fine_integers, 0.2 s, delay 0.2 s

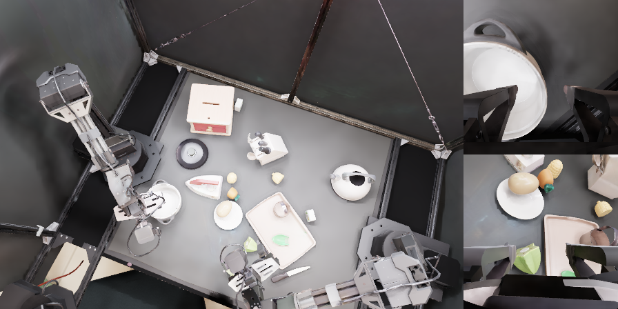R -149 -30 99, 65 31 -69, 71 -59 40, 56. L -138 330 46, -1 0 -100, -65 76 0, 55. Camera -175 27 1064, 29 10 -95, 34 -94 1
-14855,-3044,9914,24706,14030,12094,5620,-13826,32971,4624,10835,-29433,-48,5542

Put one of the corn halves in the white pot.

-14863,-3021,9928,24707,14027,12091,5620,-13694,32856,7538,10933,-29370,-47,5620
